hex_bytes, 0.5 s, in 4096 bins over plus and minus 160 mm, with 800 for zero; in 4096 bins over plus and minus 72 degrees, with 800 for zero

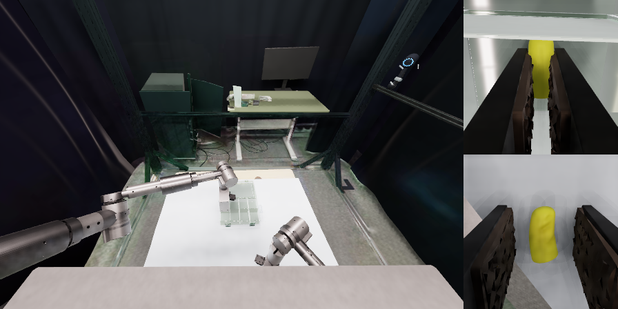R 135 761 162, 0 100 0, 49 0 87, 26. L -38 753 445, 0 100 0, 5 0 -100, 5. Base. Camera 773, 0 66 75, 100 0 0

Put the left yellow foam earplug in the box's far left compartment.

80B80D8017F8802806F7A7F67F88257FC7FF7FDC25800800800
